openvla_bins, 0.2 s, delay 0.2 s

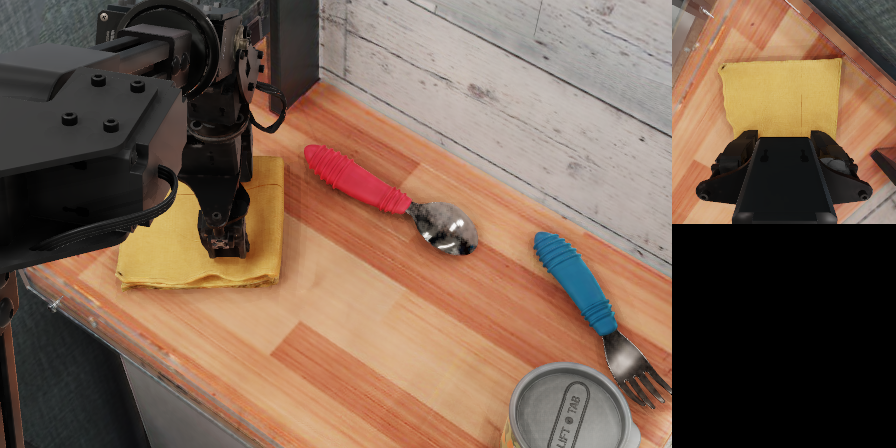R -69 -12 709, 0 54 84, 2 -84 54, 49. Camera 601, 0 -57 -82

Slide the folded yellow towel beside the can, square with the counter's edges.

145 146 116 129 145 152 255
